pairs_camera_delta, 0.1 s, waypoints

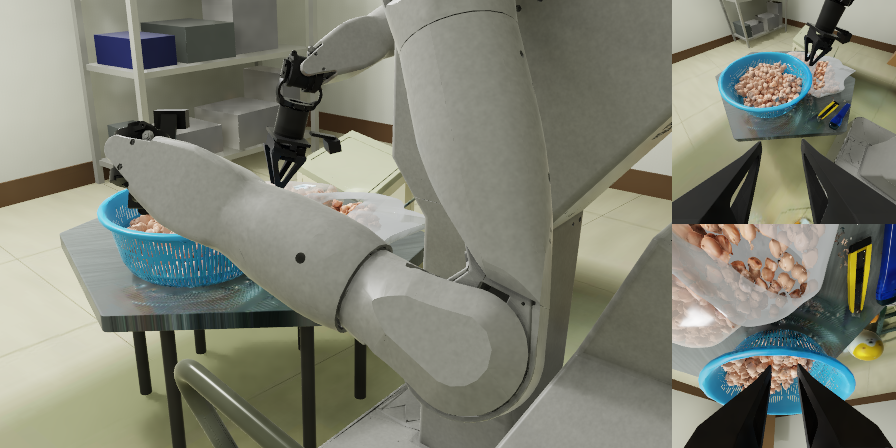R -111 -83 1344, -24 93 29, 27 35 -90, 31. L -218 -37 1008, 2 18 98, 100 0 -2, 46. Camera 571, -1 -93 -36

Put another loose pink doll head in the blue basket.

R: position x=+41 y=+2 z=+6 rotation rx=+0.2 ry=-4.5 rz=-1.8 grip=-1 | L: rotation rx=-0.1 ry=+0.2 rz=+0.1 grip=+1
